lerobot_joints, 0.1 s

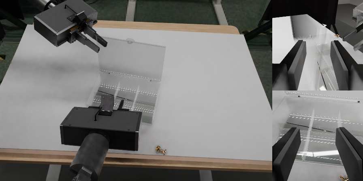R joints 125 -84 -124 -77 50 46 -32, 527 28 78, 52 72 -46, 82 -57 4, 32. L joints -112 -53 139 -101 -96 23 55, 558 177 143, 41 -88 -25, -89 -44 8, 23. Camera 380 -334 585, 32 56 -76, 88 -48 2
{"right_j1.pos": 125.1, "right_j2.pos": -84.1, "right_j3.pos": -124.3, "right_j4.pos": -77.4, "right_j5.pos": 50.4, "right_j6.pos": 46.1, "right_j7.pos": -31.8, "right_grip.pos": 40, "left_j1.pos": -111.5, "left_j2.pos": -53.0, "left_j3.pos": 139.3, "left_j4.pos": -101.1, "left_j5.pos": -96.4, "left_j6.pos": 22.9, "left_j7.pos": 54.5, "left_grip.pos": 29}

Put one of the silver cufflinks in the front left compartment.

{"right_j1.pos": 127.0, "right_j2.pos": -84.4, "right_j3.pos": -123.8, "right_j4.pos": -79.1, "right_j5.pos": 47.9, "right_j6.pos": 51.8, "right_j7.pos": -29.4, "right_grip.pos": 41, "left_j1.pos": -111.5, "left_j2.pos": -52.9, "left_j3.pos": 139.4, "left_j4.pos": -101.4, "left_j5.pos": -96.3, "left_j6.pos": 22.7, "left_j7.pos": 54.4, "left_grip.pos": 28}
